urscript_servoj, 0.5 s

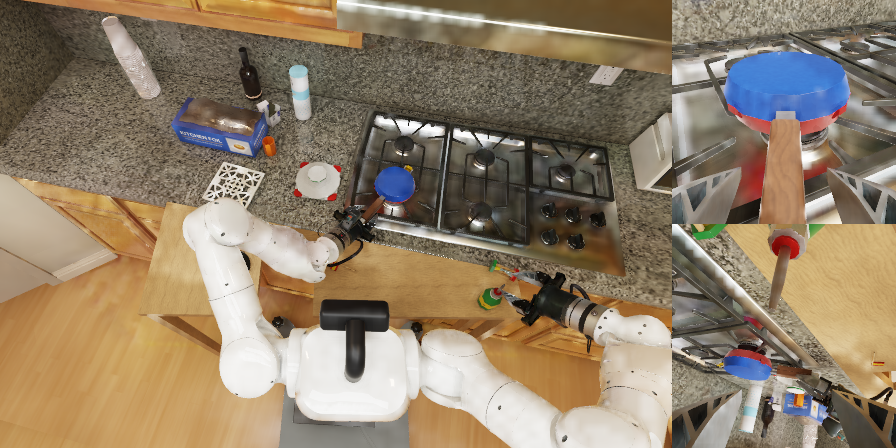R joints -53 65 14 -113 -93 32 -69, 216 -396 206, 60 50 -62, -74 65 -19, 53. L joints 152 69 -120 -123 -109 -38 37, 491 -53 59, 75 -56 -35, -60 -80 -1, 49. Camera -111 20 1102, 47 3 -88, 3 -100 -1
servoj([-0.9329, 1.1378, 0.2466, -1.9785, -1.6282, 0.5654, -1.1993]) # right
rq_move(98) # right
servoj([2.6464, 1.2024, -2.0945, -2.1411, -1.9066, -0.6606, 0.6428]) # left
rq_move(112) # left

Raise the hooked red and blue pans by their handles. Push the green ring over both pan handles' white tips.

servoj([-0.9097, 1.4411, 0.3185, -2.3163, -1.5715, 0.5240, -0.9855]) # right
rq_move(109) # right
servoj([2.4215, 0.9992, -2.0115, -2.2659, -1.9776, -0.4841, 0.4808]) # left
rq_move(109) # left
